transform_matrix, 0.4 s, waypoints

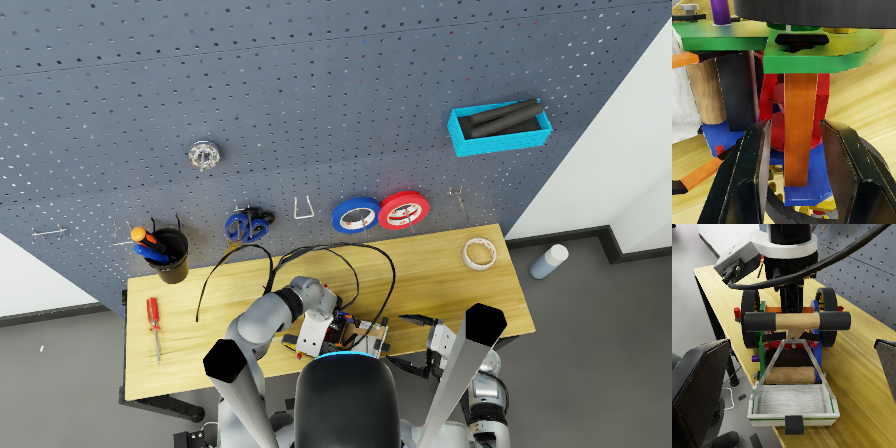R 209 -124 166, 38 91 -18, 92 -38 -1, 81. L 274 29 75, 4 -1 -100, 37 93 1, 27. Camera 6 17 1128, 43 -3 -90, -4 -100 1
right matrix: 0.076 0.923 0.376 0.209 0.160 -0.384 0.910 -0.124 0.984 -0.009 -0.177 0.166; gripper: 0.081
left matrix: -0.926 0.374 0.044 0.274 0.374 0.927 -0.012 0.029 -0.045 0.006 -0.999 0.075; gripper: 0.027

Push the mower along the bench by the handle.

right matrix: 0.075 0.924 0.376 0.209 0.158 -0.383 0.910 -0.124 0.985 -0.009 -0.175 0.166; gripper: 0.082
left matrix: -0.912 0.402 0.085 0.269 0.399 0.915 -0.055 0.062 -0.100 -0.017 -0.995 0.123; gripper: 0.028
